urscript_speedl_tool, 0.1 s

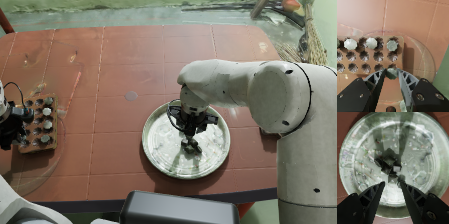R 75 808 428, 0 100 0, -98 0 22, 39. L -449 781 382, 0 100 0, 19 0 -98, 25. Camera 856, 0 85 52, 100 0 0

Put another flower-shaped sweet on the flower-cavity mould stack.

speedl(in_tool([0.007, 0.003, 0.054, -0.04, 0.06, -0.04]), a=5) # right
rq_move(133) # right
speedl(in_tool([0.000, -0.003, 0.036, 0.00, 0.00, 0.00]), a=5) # left
rq_move(255) # left
